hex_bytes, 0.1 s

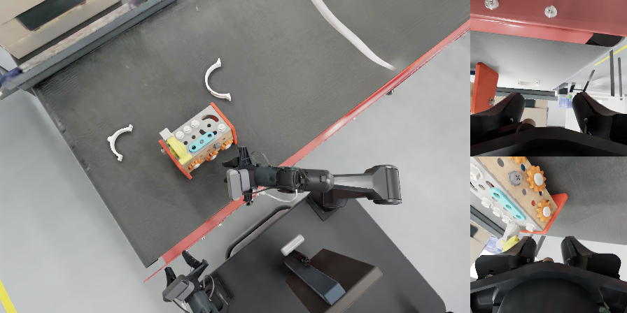R -17 780 138, -70 68 20, 11 39 -92, 31. L -188 911 -149, -57 49 66, -72 7 -69, 55. Camera 1021, 1 97 23, 100 -1 0

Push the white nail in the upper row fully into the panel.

84D82581D7DB8138E2B687FE7FD8038008008005CE
